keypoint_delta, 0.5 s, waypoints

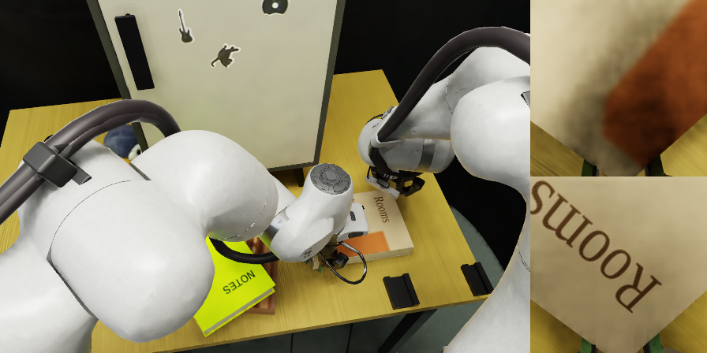R 319 920 622, -2 100 -4, -81 1 59, 32. L 116 916 427, 2 100 3, 81 0 -59, 33. Camera 954, 0 81 59, 100 0 0

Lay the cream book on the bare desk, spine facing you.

R506495509493500502500499496 L492496493507499501499500506
